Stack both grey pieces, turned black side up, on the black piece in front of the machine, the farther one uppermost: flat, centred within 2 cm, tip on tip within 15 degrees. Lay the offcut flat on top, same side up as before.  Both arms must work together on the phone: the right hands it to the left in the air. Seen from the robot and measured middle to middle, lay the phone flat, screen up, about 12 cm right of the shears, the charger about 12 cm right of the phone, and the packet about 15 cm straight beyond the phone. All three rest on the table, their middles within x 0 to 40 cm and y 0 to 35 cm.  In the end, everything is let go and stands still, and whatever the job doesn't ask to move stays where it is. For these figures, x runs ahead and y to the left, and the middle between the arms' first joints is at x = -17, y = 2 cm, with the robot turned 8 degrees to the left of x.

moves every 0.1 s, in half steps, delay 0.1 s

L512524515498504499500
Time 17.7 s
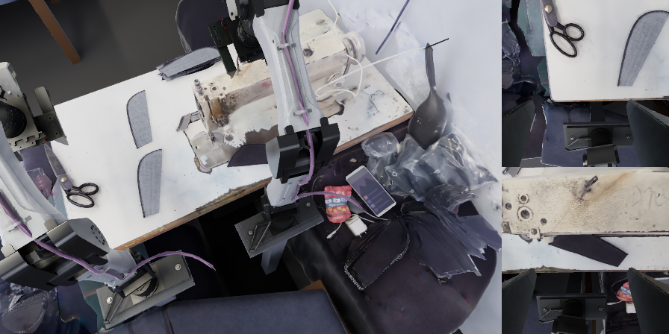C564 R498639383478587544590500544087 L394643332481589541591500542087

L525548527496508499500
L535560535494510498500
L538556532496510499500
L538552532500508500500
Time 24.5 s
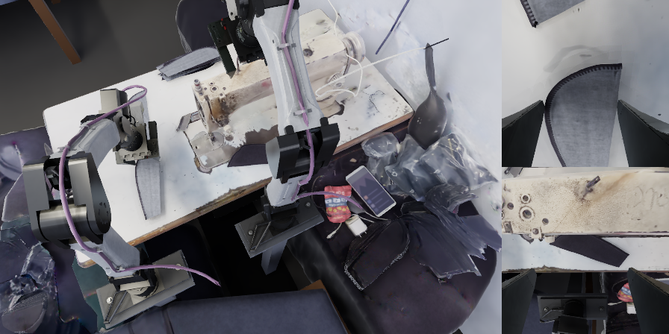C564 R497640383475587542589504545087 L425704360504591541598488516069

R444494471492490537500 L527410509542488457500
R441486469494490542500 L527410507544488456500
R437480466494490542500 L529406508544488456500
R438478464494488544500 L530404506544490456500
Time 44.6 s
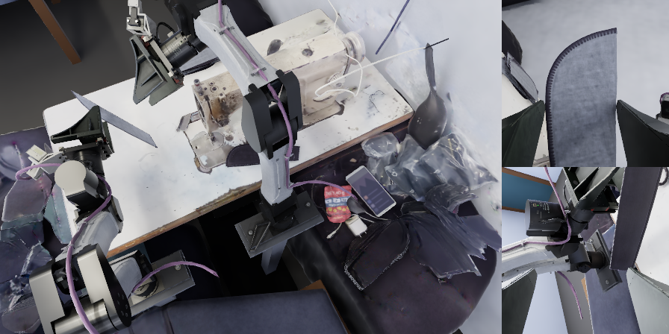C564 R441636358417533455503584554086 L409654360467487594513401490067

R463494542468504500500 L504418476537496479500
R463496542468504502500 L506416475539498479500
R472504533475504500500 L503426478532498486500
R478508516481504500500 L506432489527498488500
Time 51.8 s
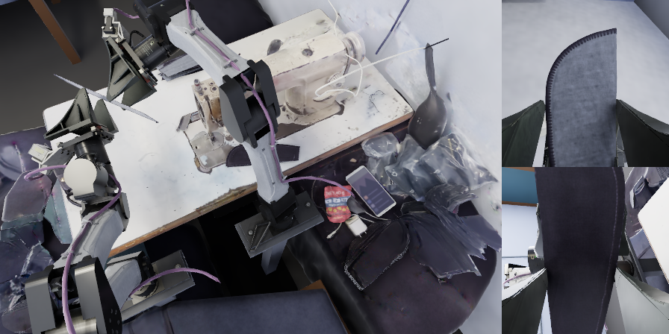C564 R427638357421525444503593537063 L413638360461469587496406465067

hold
hold
L501500498500502500520
L501500498500502500520
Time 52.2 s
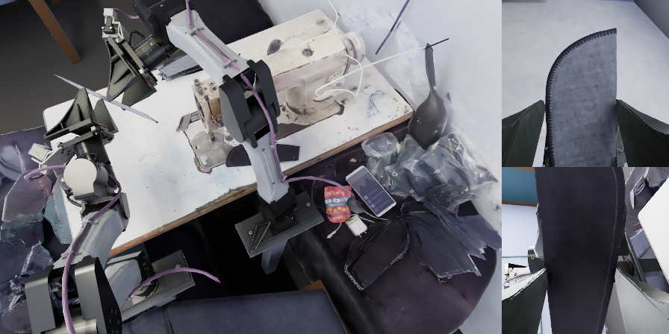C564 R427638357421524444503593537063 L413638360461469587496406465073

R503496499 L503500499500502500514
R501496498
R501496498
R503496499
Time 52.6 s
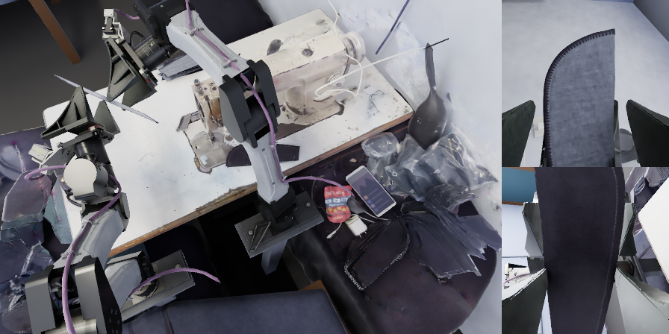C564 R427638357421524444503593537063 L413638360461469587495407465086

R515488524504502499490 L491520478493502508500
R530480548507502498490 L480540459489502513500
R519488557516502508490 L485542463490502511500
R518516548538504513490 L503562492479508518500
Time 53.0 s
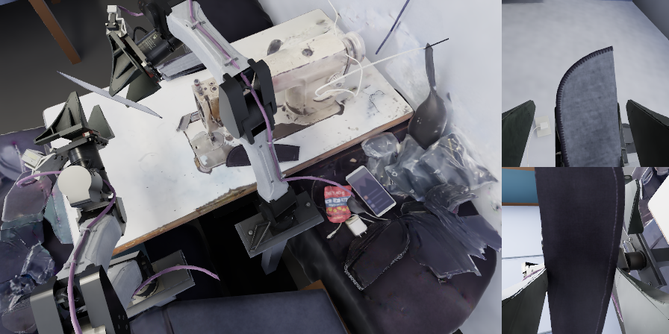C564 R431633360421526445506594534063 L409639355461469587499406465086

R524526517546506507490 L512570515470512528500
R544528489550512502490 L513584525463514536500
R560520472553518499490 L517590531461514542500
R570526467548518495490 L520584530463514540463
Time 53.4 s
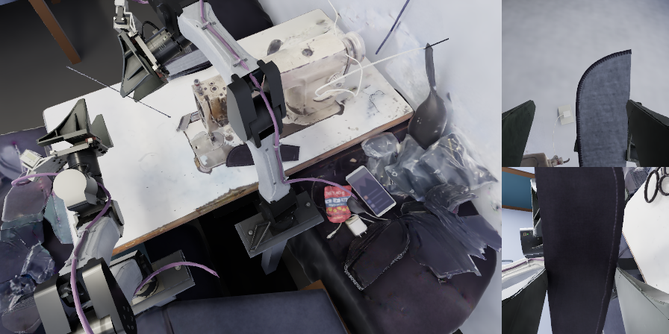C564 R436638359417533455501582557063 L411647358471477593509403479086

R571542471539516490490 L520574528468514540463
R561554487531514489490 L513556523475512536479
R560562497532508487490 L511548525478510535500
R566560499532502487490 L510538527482510534500
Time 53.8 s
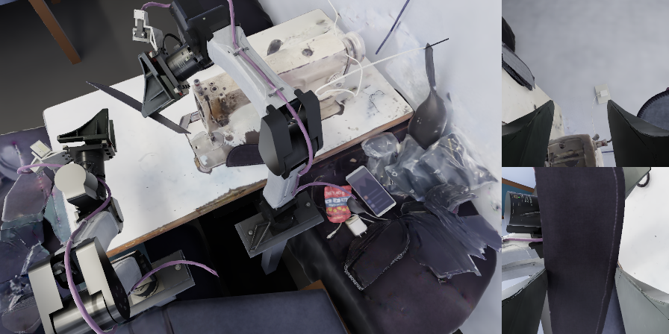C564 R447643353415541467507571570063 L414658362481488597523403492050

R571560496534498488490 L511536529482510534500
R555548500530496491490 L509528522487508527500
R557548500530492491490 L511526523489508528500
R564552498527488488490 L516528527488510530500
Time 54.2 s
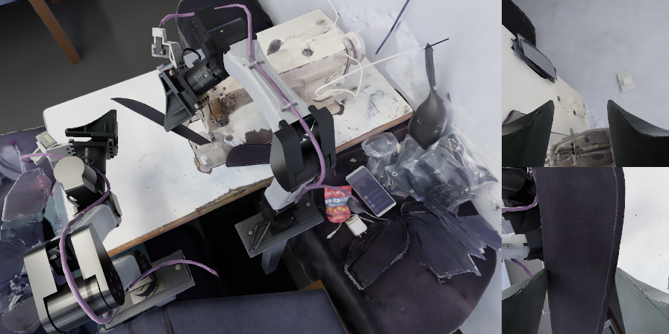C564 R457649350418549471509562578063 L415662365487493599535406498050

R575558498530486487490 L519534532485512531500
R556546504528488491490 L515526524489510528500
R555548506530486493490 L515522524489510528500
R563554502528486493490 L518522527490512530500
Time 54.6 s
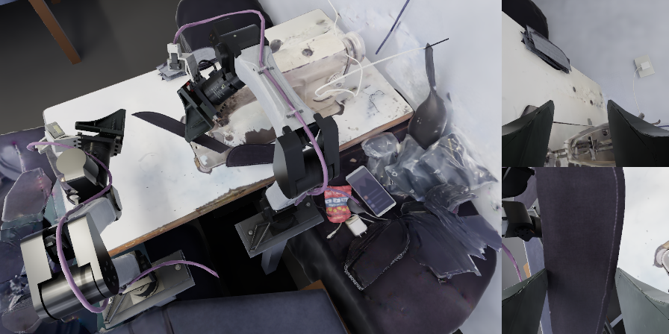C564 R466656349421555472508554584063 L418666369493499600545411502050

R574562500527486488490 L521526530489514532500
R556548502526486492490 L515522524491512527500
R556552502526484492490 L518522523491512527500
R561560501524486491490 L521518526492514529500
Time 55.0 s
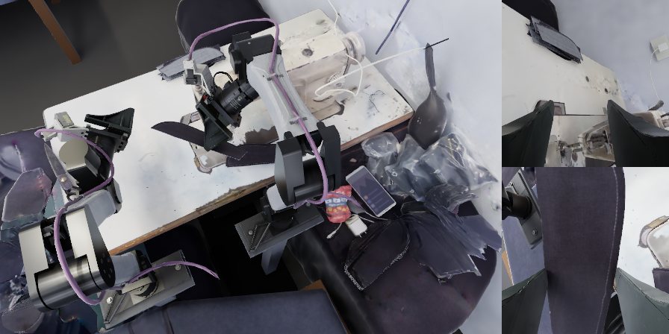C564 R476663348424560474506546589063 L421669373500504600555416503050

R570570498525486489490 L524522529492516531500
R553554499522486491490 L518518523493514527500
R553554499523484489490 L518518521493514527500
R557562500523486489490 L521518524494516530500
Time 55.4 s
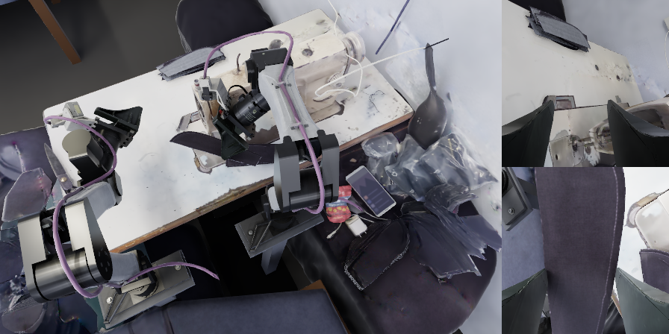C564 R484672347427565478504536593063 L424672376507509599564423502050

R566572499523486487490 L525520527494518532500
R551558500521486488490 L518518523495514526500
R552558509523484487490 L516518522497514527500
R556564517526484486490 L518522523497516528500
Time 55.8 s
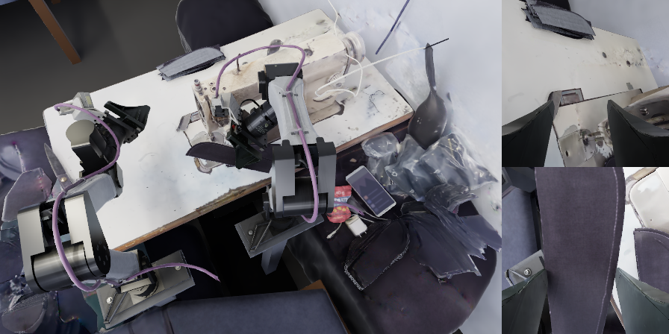C564 R492681346431570481502528596063 L428673379514513598572431499050

R564572517527484484490 L523526527494520532500
R551554513522484486490 L518520521495516526500
R548548527522484484490 L518518521499518527500
R550546546525486481490 L518522521499518529500
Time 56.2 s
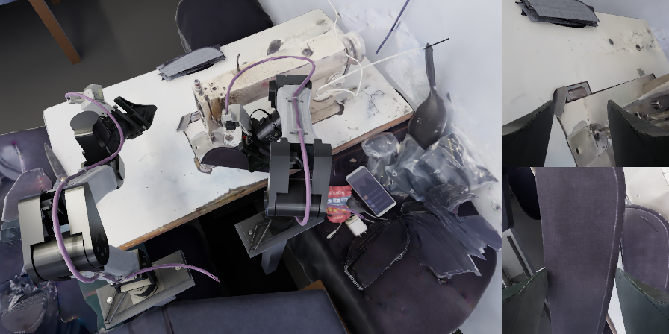C564 R499690350435575488498515599063 L431676382521518596579439494050

R555552555524486479490 L521530524496522530500
R544542532512488483490 L517524518498516525500
R540546530510490482490 L514522520500518525500
R542550544512490483490 L518526521497520527500
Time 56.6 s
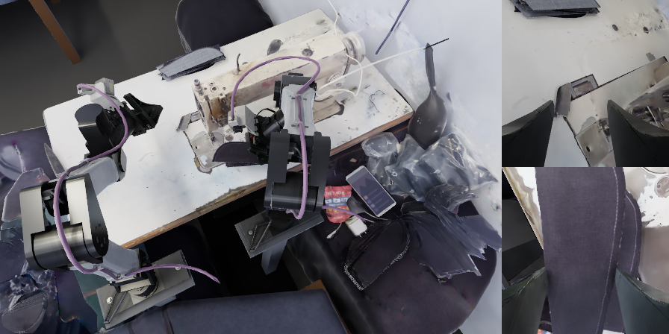C564 R505695359442581496494500600063 L434679384527522594584448488050

R545558553513492481490 L521532524498522531500
R539570534505492485490 L526538528499528535500
R530580517500494487490 L528544530499534540500
R522560499494496492490 L528548530500538542500
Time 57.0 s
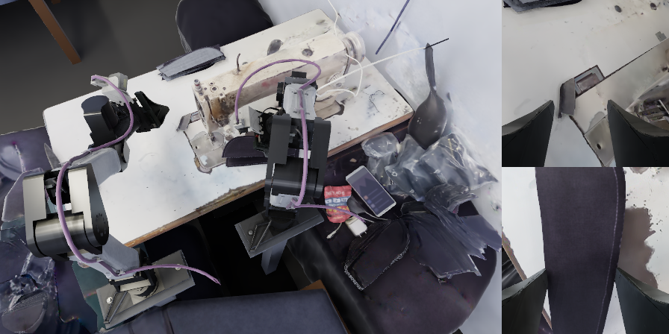C564 R510705368447585503491491599063 L438684388535530588589459479050

R516534491492498493490 L530548529502540545500
R513516494496498494490 L531548527504542546500
R510514495496498494490 L530546529506542546500
R510514495496500494490 L529548527508542545500
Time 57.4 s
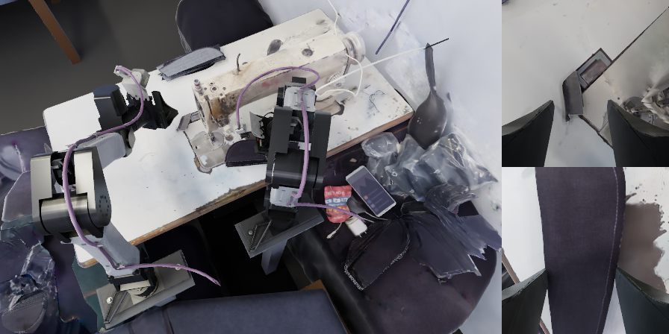C564 R510707367447585501490492599063 L443691392545541579589475462050

R510514495496500494490 L528548524507542542500
R508512494495500496490 L520538517506532532500
R506508496 L512536515509524524500
R504504499 L509536511507518517500
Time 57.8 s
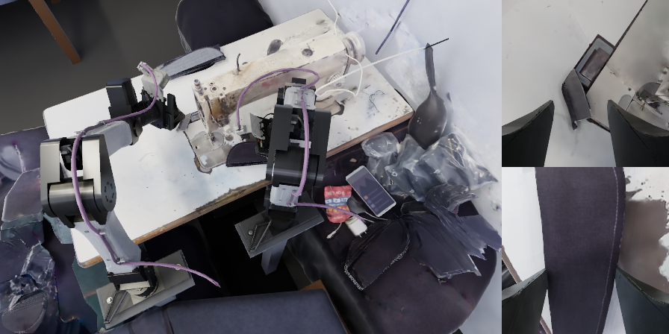C564 R511709367449586499490495599063 L446697394551547572584489448050

L510540508504516514500
L512536508502514511500
L510530508503514509500
L510528508503512509500
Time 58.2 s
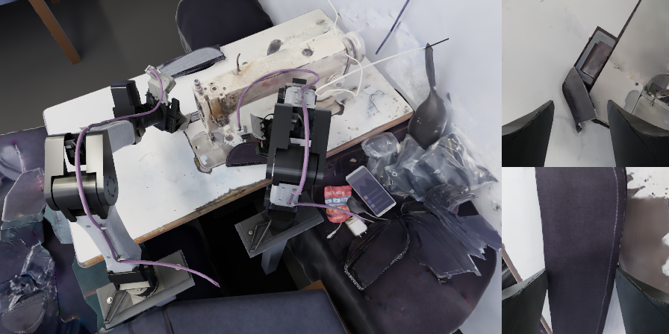C564 R512709367449586499490495599063 L447701394552550569582494443050

L510528508501512509500
L511530506501512509500
L509526505502510507500
L508522503501508504500
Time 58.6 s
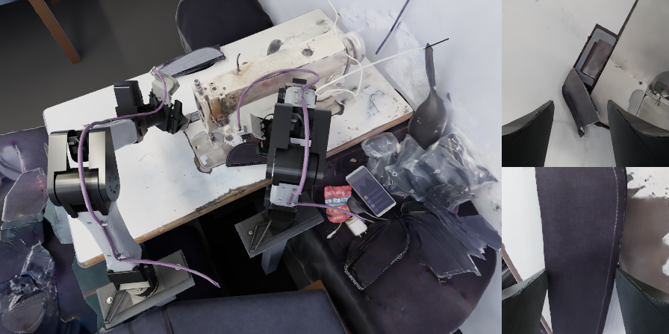C564 R512709367449586499490495599063 L448703395553551568580497440050

L508518503501506504500
L507516504
L507516504
L505516504
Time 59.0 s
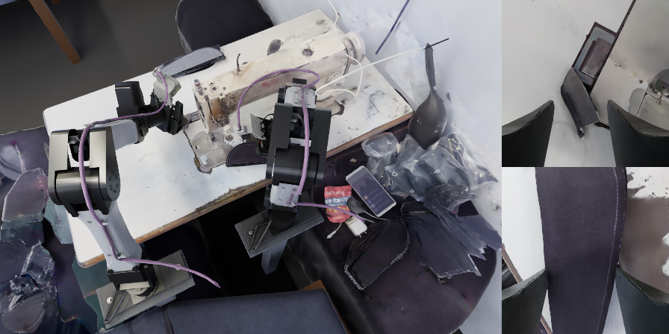C564 R512709367449586499490495599063 L448704395554551567579498439050

L504512501
L501504503
hold
hold
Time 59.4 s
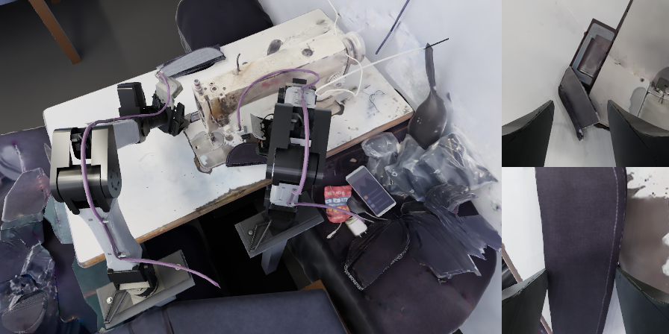C564 R512709367449586499490495599063 L448706395554552566578498438050

hold
hold
R500500500500500500504 L501502504499488497500
L502502507501476498500
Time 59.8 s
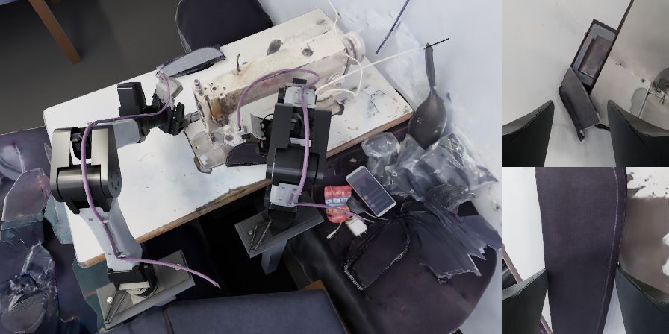C564 R512709367449586499490495599063 L449705396554550567578500438050

L499508504496464499500
L494522494488456498500
L486522491486452497500
L482514496491450497500
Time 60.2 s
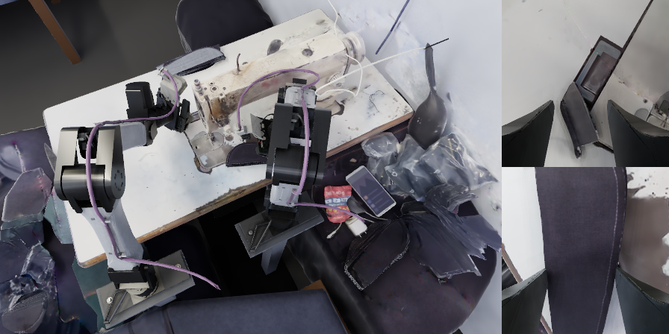C564 R512709367449586499490495599063 L451705399545549575586501448050

L479524493492460497500
L479536489492470497500
L478548484492480499500
L483564482490484499500
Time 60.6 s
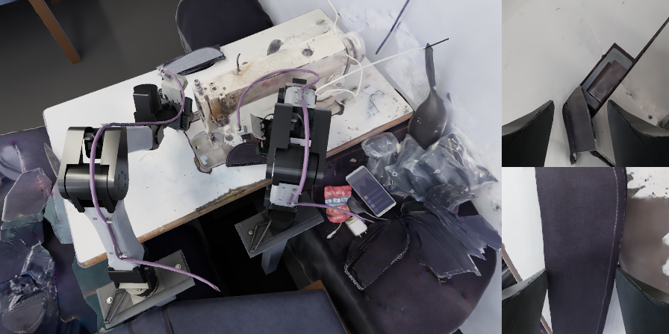C564 R512709367449586499490495599063 L450706401535548581591501459050

L486558478487488500500
L489544477487490500500
L490526480492490499500
L490522480492492499500
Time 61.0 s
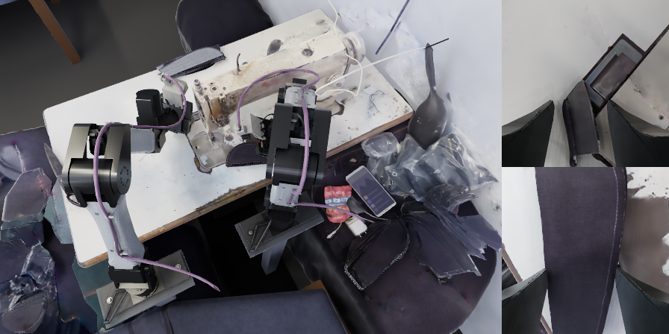C564 R512709367449586499490495599063 L450711400534549580592500461050

L490522480492492499500
L490522480492492499500
L492516487494492500500
L493512489496494501500
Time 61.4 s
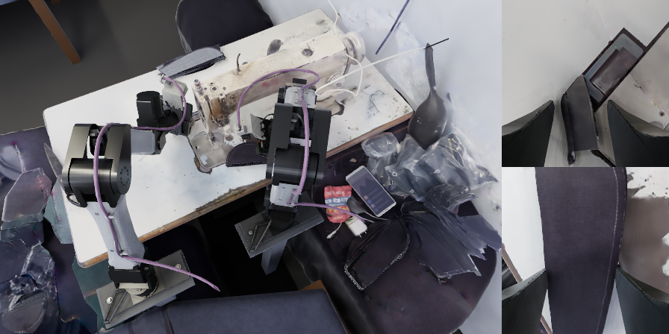C564 R512709367449586499490495599063 L449712399533550580593499462050

R500500500500500500516 L495512490496496501494
R500500500500500500516 L495510490495498503494
R498500499500500500511 L495510490495498503488
L494510492495498503488
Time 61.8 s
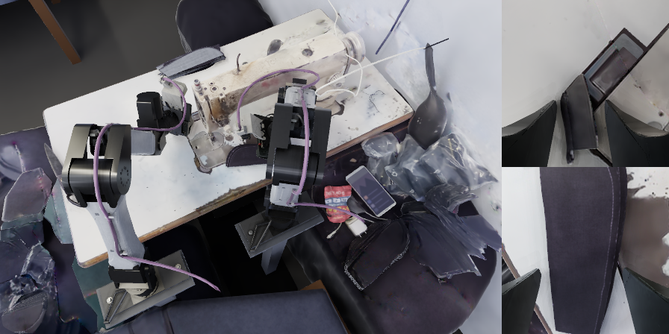C564 R512709367449586499490495599078 L449712399532550580593499463041

L494510494497498501488
L493508496497498501488
L494510494497500503488
L495508496497500503488
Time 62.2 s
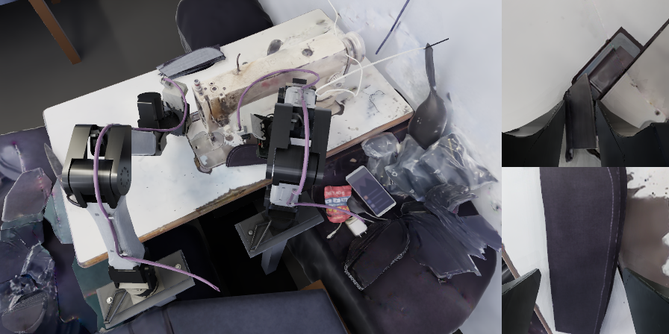C564 R512709367449586499490495599078 L450712398533550580593498463026

L495508496497500501488
L494506498499500502494
L494508498499500502494
R503476492500506500500 L495508496497500503494
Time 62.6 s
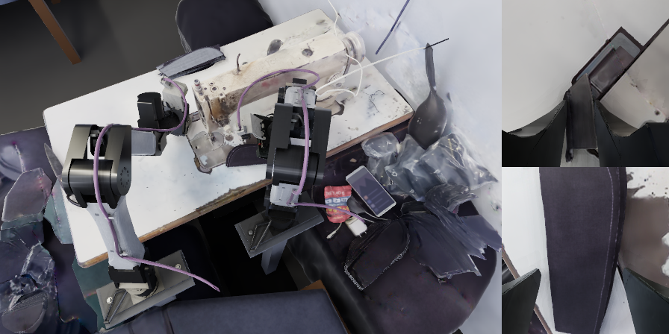C564 R512709367450586499490495599078 L450712398533550580593498463026

R504454487501510498500 L495510496497500503504
R511452480504526495500 L494506498
R522458484507540492500 L494506498
R532476475503552492500 L494506498
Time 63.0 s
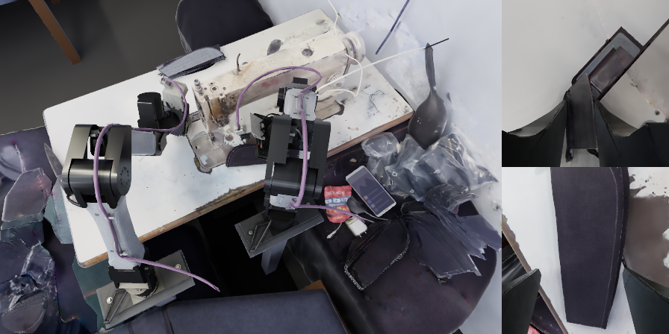C564 R513703365451587507498491600078 L450712398533550580593498463026

R537496460494556494500 L494506498
R546506458491558495508 L494506498
R551508462491558497508 L494506498
R563508464490558499505 L494496498
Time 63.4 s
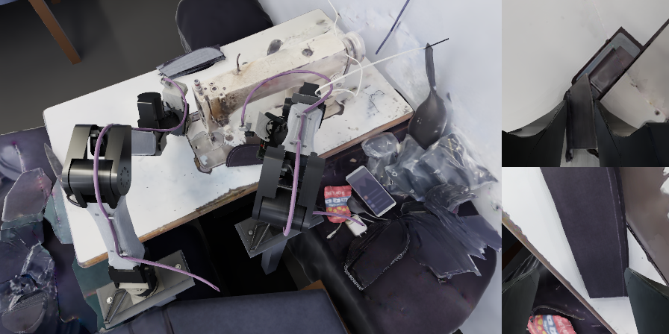C564 R519702360456588520527491596086 L450712398533550580593498463026

R568508466490556499500 L494486498
R575508466491554501500 L496464501
R578508463491550503500 L496442505
R572508463491544503500 L502420494507500498500
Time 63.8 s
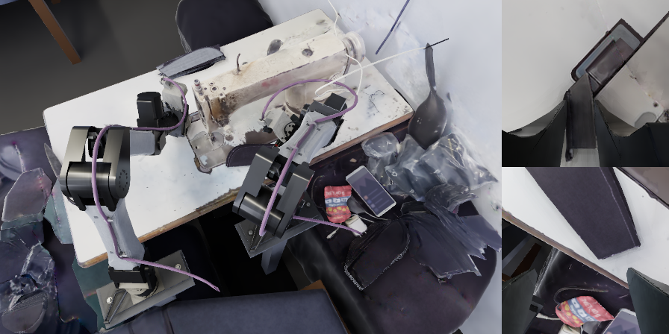C564 R532703356465588531557494582086 L449712395531556577593497464025

R563506469492536504500 L504398487514500496500
R554502476496528501500 L509388486519500494500
R553500480496526499500 L513386473520502490500
R556498483497526497500 L514400458516500489500
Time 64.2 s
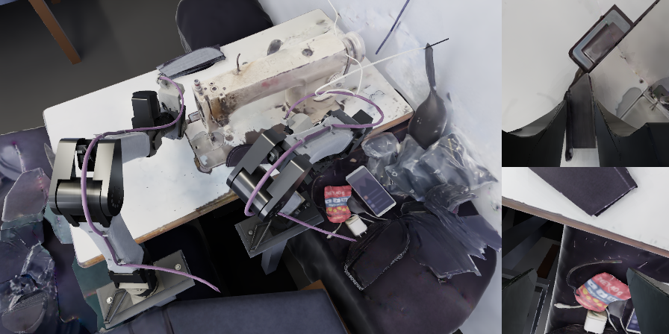C564 R541705351468588535574500568086 L448704388529557577594497466025

R560496484497526497500 L516410446513500487500
R547494491499518496500 L514422471515500488500
R550498489500518494500 L519428468515500486500
R555500487498522493500 L524438455511502487500
